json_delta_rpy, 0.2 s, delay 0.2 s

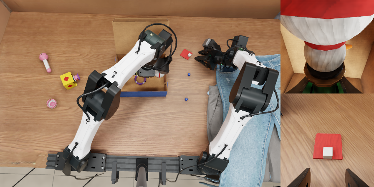R 496 -259 44, 42 70 -58, 85 -52 -1, 37. L 379 8 103, 9 17 -98, -100 -3 -9, 24. Camera -8 6 910, 33 1 -94, 3 -100 0

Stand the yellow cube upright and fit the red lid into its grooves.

{"right": {"position": {"x": 0.1, "y": 0.3, "z": 0.4}, "rotation": {"roll": 0.1, "pitch": -0.1, "yaw": 0.0}, "grip": 0.39}, "left": {"position": {"x": -0.5, "y": 0.3, "z": 0.2}, "rotation": {"roll": 0.3, "pitch": 0.0, "yaw": -0.1}, "grip": 0.14}}
